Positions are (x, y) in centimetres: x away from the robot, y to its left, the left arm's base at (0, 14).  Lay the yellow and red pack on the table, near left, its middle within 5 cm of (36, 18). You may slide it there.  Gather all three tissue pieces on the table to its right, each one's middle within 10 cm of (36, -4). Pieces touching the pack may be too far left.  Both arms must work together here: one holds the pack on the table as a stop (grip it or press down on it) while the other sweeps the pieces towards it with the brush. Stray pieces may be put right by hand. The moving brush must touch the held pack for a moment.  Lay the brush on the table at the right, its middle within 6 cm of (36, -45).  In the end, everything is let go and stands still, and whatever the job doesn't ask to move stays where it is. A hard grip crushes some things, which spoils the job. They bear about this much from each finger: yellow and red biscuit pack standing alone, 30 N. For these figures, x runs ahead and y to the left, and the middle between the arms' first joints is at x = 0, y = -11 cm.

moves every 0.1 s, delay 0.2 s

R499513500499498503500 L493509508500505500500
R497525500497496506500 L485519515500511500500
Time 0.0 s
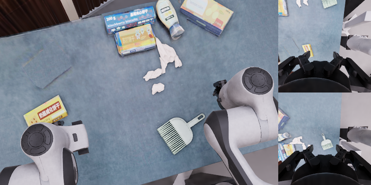C578 R567761293499600498523498403085e595676179 L444759261499600501525502403085e473677145

R496537501496495509489 L480526520499513500491
R496537502497495510489 L481525520499512500491
R496533501497495509493 L484519519500512500494
R496533500497495509494 L484519518500512500495
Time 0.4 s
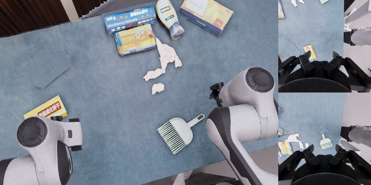C578 R566772292490599493529496404078e596675184 L438767266499600501510501401079e470674153

R495534502497495509494 L483521518500512500495
R496535502497495510500 L484521518500512500500
R496535501497495509493 L483521518500512499495
R495534501497495510493 L483520518500512500495
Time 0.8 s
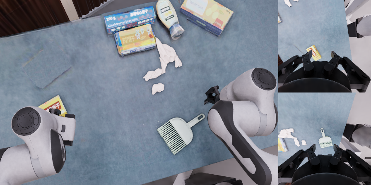C578 R564786292478597488537496407068e596672194 L431775274499600501492501400071e465670165

R496534502497495509500 L484520518500512500500
R497534502496495509494 L485520517499512500495
R496534503496495509494 L484520517499512499495
R495533503497495509500 L484520518500512499500
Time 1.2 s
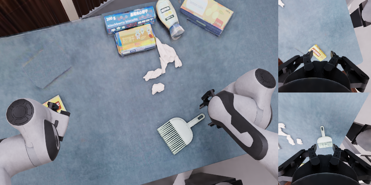C578 R563800291467592480544497410060e594670210 L425784280499600501474501403065e461669178

R496534502497495509494 L484522519500513499495
R496534502497495509494 L483523520500514500495
R497528503497496508500 L484519518500511500500
R498519503498497505500 L485519517500511500495
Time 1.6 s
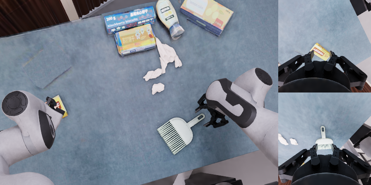C578 R562813291459587474550498414053e588670227 L419791286500600501458501409059e458670190

R497510502499498504500 L485521518500514499495
R498507501500499503500 L484520517500511499500
R500506501 L483522518500511499495
R500502501 L484520519500513500495
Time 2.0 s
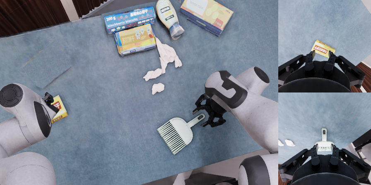C578 R561821292453583469555499416049e581674240 L412799293500600501441500419051e456673203

L485520517500511500500
L484522518499511500495
L484521519500513499495
L483520519500512499500
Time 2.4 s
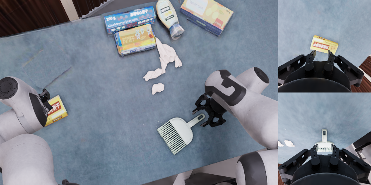C578 R561823292452582468555500417049e580675242 L404809301499600500427500432045e452679217

L486519516500510499495
L490515513500508500495
L491513512500507500500
L491512509500506500500
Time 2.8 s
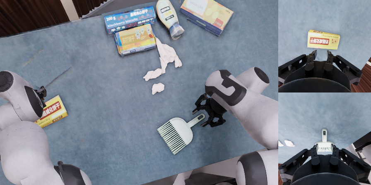C578 R561823292452582468555500417049e580675242 L398817307500600500417500445037e448685226

L493509508500504499500
L495506506500503499500
L497505505500503499500
L497505505500503500500
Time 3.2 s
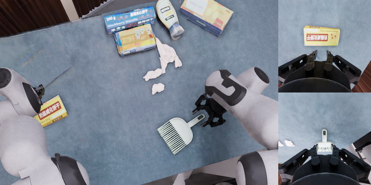C578 R561823292452582468555500417049e580675242 L395821310500600500413500451036e445689230

L497506504
L497506504500502500500
L497506504500503500500
L497504503
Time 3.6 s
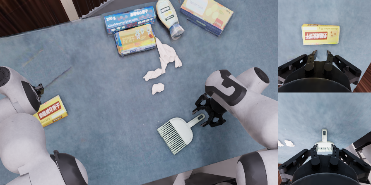C578 R561823292452582468555500417049e580675242 L393823312500600500411500455036e444691232

L499502502
hold
hold
hold
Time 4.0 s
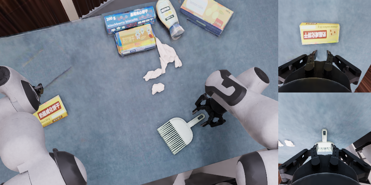C578 R561823292452582468555500417049e580675242 L393824313500600500410500457036e443692233

hold
R497508498 L500510498
R493516495 L500519497
R492523495500499499494 L501526495
R494523496500498499494 L502524495
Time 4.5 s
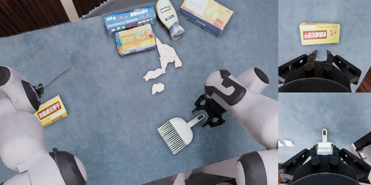C578 R560824291452582468555500416049e579676243 L393826313500600499410500457036e443693233

R497515500 L511512486501499499500
R500511501 L518504477501498499500
R501506502500500500460 L523498471500497500500
R500503501500500500460 L523498471500497500500
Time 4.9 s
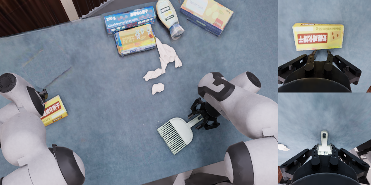C578 R557832290453582467556500417043e575679249 L395834308500600499410500456036e442695235

R500501501500500500461 L522499473500497501500
R500501501500500500470 L521500472501497501500
R500501500500500500478 L522499471501497500500
R500501500500500500479 L522499471500497500500
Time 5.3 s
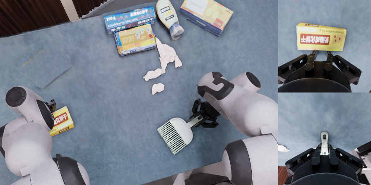C578 R557832290453582467556500417021e575679250 L405834297500600499412500452036e446688229

R501487501501500500479 L521499472500496500500
R501473502501500499479 L522499473500496501500
R502464510503500495490 L519499475
R502469518505499491490 L517499478500498500500
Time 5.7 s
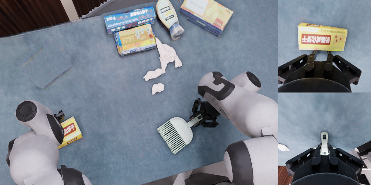C578 R557830291453582468556500417021e576678248 L414834286501600499415500448036e449683223

R502479519505499490490 L513499482
R503482521505499490490 L512499485501498500500
R505480526507499489490 L512499486
R504479529507500489490 L511500486500498500500
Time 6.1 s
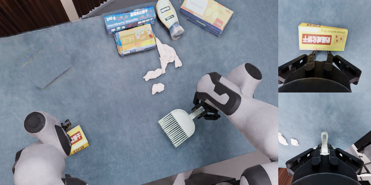C578 R558818298462589474557500418021e581673236 L420834277500600499416500445036e452680219

R502484528506500490490 L505492491
R504489531505499491490 L500484497
R505490534505499491490 L498479498
R502494522503500494490 L499488497
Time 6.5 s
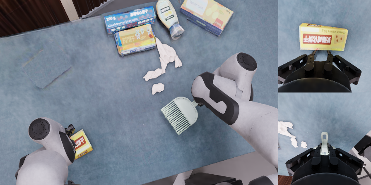C578 R559810308473595482557501418021e583671231 L424833273500600500417500444036e453678216

R502495521503500495490 L501497484
R504495527504499494490 L502502473
R504492539505499492490 L501499465
R501496524502500495490 L500497479
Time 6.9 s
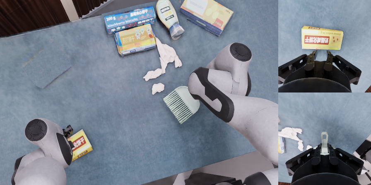C578 R560807318482598488558501418021e582672234 L423828271501600499417500444036e454675210

R502497521502500495490 L500501487
R504494527504500494490 L500505489
R504491539505499492490 L501507483
R502497524502499495490 L499503488
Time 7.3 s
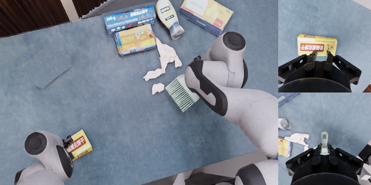C578 R561804332491599494558501419021e578674239 L424828261501600499417500444036e455673204

R502497522502500495490 L500502497
R504494527504500494490 L500503501
R504491538505500492490 L501506500
R502497523503500495490 L500505500
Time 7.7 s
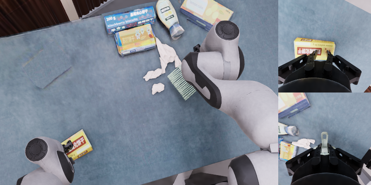C578 R562802341497600498559500419021e576676243 L424830257500600500417500444036e454673204

R502497522503499495490 L499503501
R504493528504499494490 L499503500
R504491539505500492490 L500505500
R502496524502500494490 L500504500
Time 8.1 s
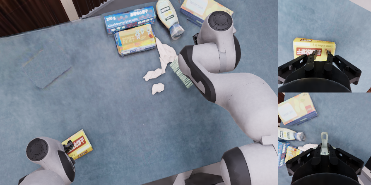C578 R563799354506600505559501420021e572679248 L424831257500600499417500444036e454674206

R502499519502500496490 L500503500
R504498520502500497490
R504498525502500496490
R503501520501500496490
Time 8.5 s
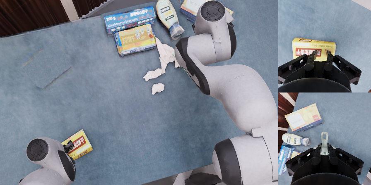C578 R564797365513599510559500420021e569682253 L424832257500600500417500444036e454674207

R501499515501500497490
R502499510
R502501508
R502503508
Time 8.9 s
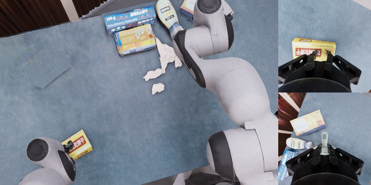C578 R565797372516598512559500419021e567685257 L424832257500600500417500444036e453675207

R501503509
R501503508
R501502507
R501502507
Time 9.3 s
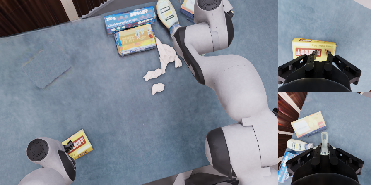C578 R566797375517598512559499419021e566687259 L424833257500600500417500444036e453675208

R500501505
R499501502
hold
hold
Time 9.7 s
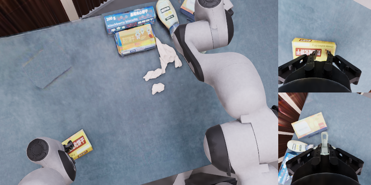C578 R567798377517598512559499419021e566689261 L424833257500600500417500444036e453675208

hold
R498511500
R497521499 L500501500
R495525496501498500490
R494519494
R488506483501495500490
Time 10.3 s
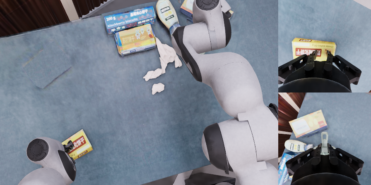C578 R566802376517598511559499420021e565690262 L424833257500600500417500444036e453675208

R482500474500493500490
R484498476501495500490
R486499478501495500490
R486500478501494499490
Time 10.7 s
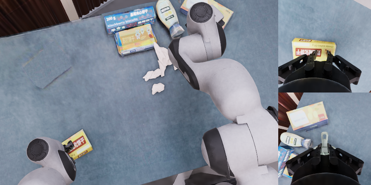C578 R560806369516598513565499424021e565688259 L424833257500600500417500444036e453675208

R480500473500494500490
R478498472500495500490
R480499474501496500490
R481500475501496500490
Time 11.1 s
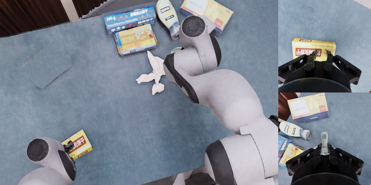C578 R553806359515598514571499430021e565683252 L424833257500600500417500444036e453675208

R479500474501496500490
R479500475
R479500476501498499490
R477500475
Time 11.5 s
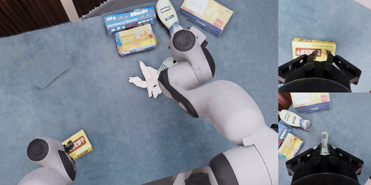C578 R544806348514598515575500434021e566680246 L424833257500600500417500444036e453675208

R477499476
R478499477500499500490
R477500477
R477500477500501500490
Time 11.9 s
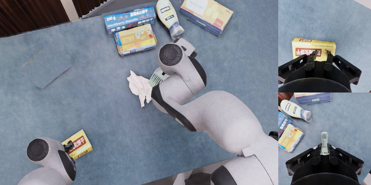C578 R534806338514598516576500435021e566677242 L424833257500600500417500444036e453675208

R477499477
R477499476500502500490
R478499476500503500490
R478500477
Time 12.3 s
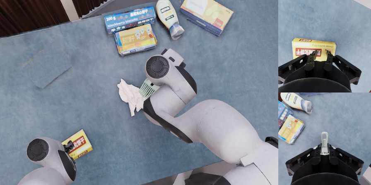C578 R524806328514598515576500435021e565676238 L424833257500600500417500444036e453675208

R478500476501502499490
R479499474
R481499474
R484499475
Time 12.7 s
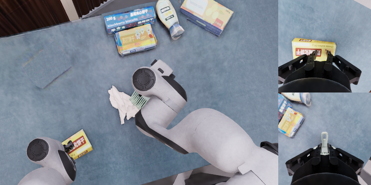C578 R515806318514598515574500432021e565675235 L424833257500600500417500444036e453675208

R489500480
R490500482
R491499485
R494499488
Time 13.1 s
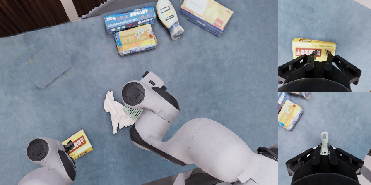C578 R509806310515598515574500432021e565674232 L424833257500600500417500444036e453675208

R497500493
R498500494
R497499494500499500490
R497499492
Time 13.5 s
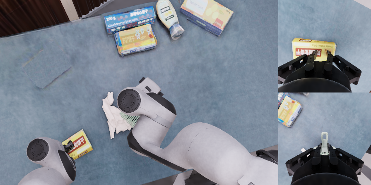C578 R506806304515598515573499432021e565674230 L424833257500600500417500444036e453675208

R497499493
R498500494
R497500493500499500490
R498500495
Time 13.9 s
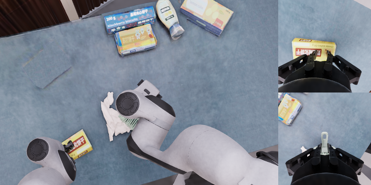C578 R505806302514598515574499433021e565674230 L424833257500600500417500444036e453675208

R500499498
hold
hold
hold
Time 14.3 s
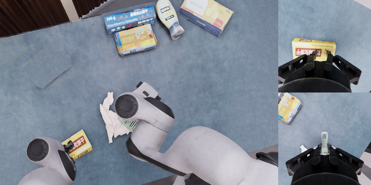C578 R504806300514598515575499433021e566674229 L424833257500600500417500444036e453675208

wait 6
R507492509
R514484518 L500501500
R509476525500497500490
R498474525500494500490
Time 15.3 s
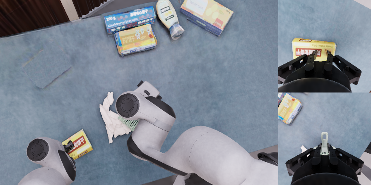C578 R505806301514598515575500433021e566673229 L424833257500600500417500444036e453675208

R491480518500495500490
R483491516499490500490
R474501517499484500490
R478504512499490500490
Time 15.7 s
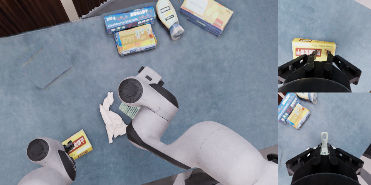C578 R505795312513598517580500440021e569673229 L424833257500600500417500444036e453675208

R479502512500490500490
R476499514500484500490
R466500519500482500490
R466504519499482500490
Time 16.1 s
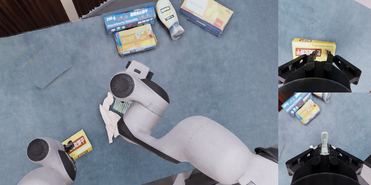C578 R498795316510598519589500453021e564675232 L424833257500600500417500444036e453675208

R468502518499482500490
R470499518499482501490
R469500518499482500490
R468502518499482500490
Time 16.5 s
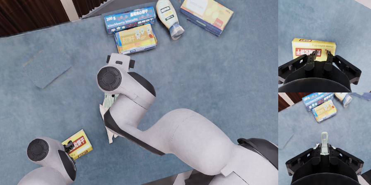C578 R483795324504598521599500483021e556679238 L424833257500600500417500444036e453675208

R467502518499482500490
R467501518499482500490
R468501518499482500490
R468501518499483500490
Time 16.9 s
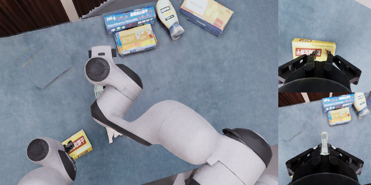C578 R470795331498598522599499511021e550685244 L424833257500600500417500444036e453675208

R480502511498490500490
R482504514498494500490
R479506518499493500490
R475507521500493501490
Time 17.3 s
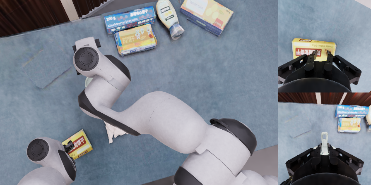C578 R459795337495598520595499530021e544692250 L424833257500600500417500444036e453675208

R484518514499497500490
R492524507
R499524499
R503519495
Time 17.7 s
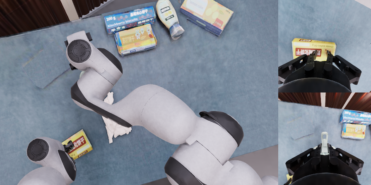C578 R452799343493598520593499536021e540699255 L424833257500600500417500444036e453675208

R514508483500502501490
R521501475500503501490
R519499477
R516499477
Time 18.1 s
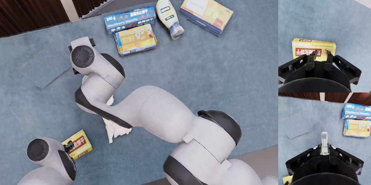C578 R454807341493598519594500535021e540700256 L424833257500600500417500444036e453675208

R516502475
R517502473
R515500476500502500490
R511500482500504500490
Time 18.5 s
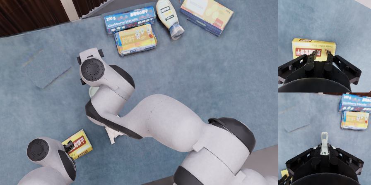C578 R463806329493598519594500534021e545691249 L424833257500600500417500444036e453675208

R509501485500504500490
R508500487
R507500490501502500490
R505501494
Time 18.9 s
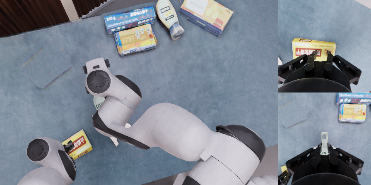C578 R467806321494598519595500530021e548686245 L424833257500600500417500444036e453675208

R504501495500503500490
R504501496499505501490
R506500496500506500490
R505500494500506500490
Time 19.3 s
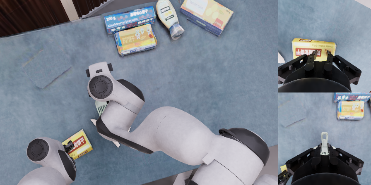C578 R469806319495598520597500526021e550684243 L424833257500600500417500444036e453675208

R505500494500506500490
R503500497500503500490
R502500500
hold
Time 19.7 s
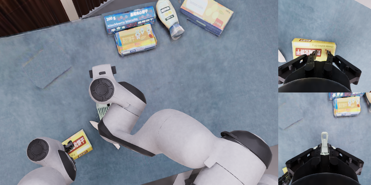C578 R471806317496598520598500518021e550683241 L424833257500600500417500444036e453675208

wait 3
R499492511500501500490
R498483523500503500490 L500501500
R500474521499509500490
R502472509498514500490 L500502500
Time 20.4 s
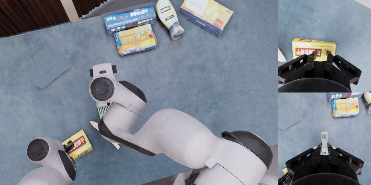C578 R471804319497598521599500516021e551683241 L424833257500600500417500444036e453675208

R497485486498517500490 L500502500
R493495475498518500490 L500502500
R490506469498518501490 L500502500
R491505471498518501490 L500502500
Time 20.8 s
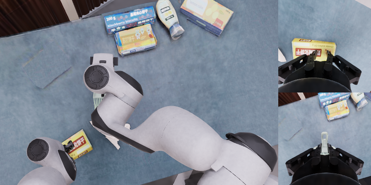C578 R471795322500598520600501498021e552682240 L424833257500600500417500444036e453675209

R493503473498519501490
R492502471497519501490
R491503470497518501490
R492504471497518501490
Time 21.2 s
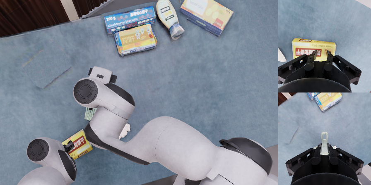C578 R467797310504599516595501470021e550682237 L424833257500600500417500444036e453675209

R491504471498519501490
R491503471498519501490
R491503470497518501490
R492503470497518501490 L500502499
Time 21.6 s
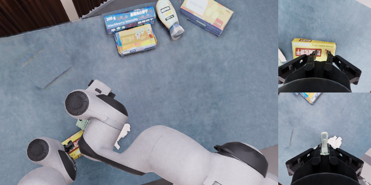C578 R463799296506599511581502442021e549681233 L424833257500600500417500444036e453675209

R491511473498516501490 L500502499
R489518474498513500490 L500502499
R492524485499507500490 L500502499
R496524496 L500502499
